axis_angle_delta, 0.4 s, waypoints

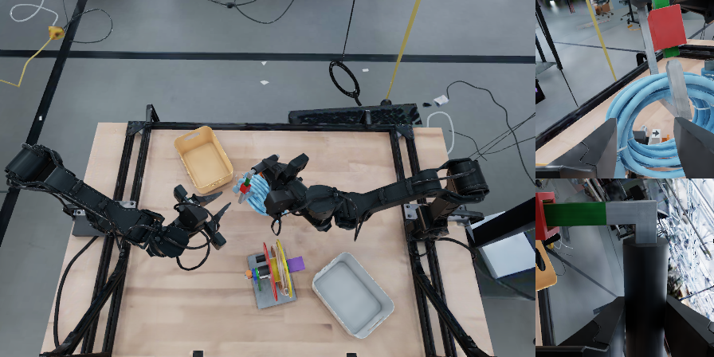R 80 13 280, 70 71 -1, 30 -28 91, 20. L 12 121 215, 68 -71 -18, -73 -65 -18, 32. Camera -301 6 1029, 42 0 -91, 1 -100 0

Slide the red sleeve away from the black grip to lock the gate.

right position: 0.0 0.0 0.0; gripper: 0.0
left position: -2.0 -1.9 5.7; rotation: 0.11 0.93 0.35 17.4
